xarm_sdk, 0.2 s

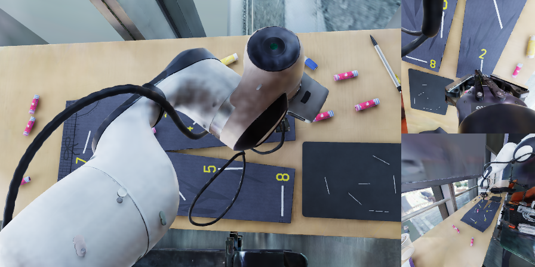R 651 -202 36, 0 -2 -100, 96 29 -1, 1. Camera 454 -191 850, 17 18 -97, 5 -98 -17
arm.set_servo_cartesian([650.6, -202.1, 36.3, -179.4, 1.0, 107.1])
arm.set_gripper_position(8)

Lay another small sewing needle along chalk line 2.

arm.set_servo_cartesian([655.9, -201.6, 28.4, -179.7, 0.3, 105.9])
arm.set_gripper_position(2)
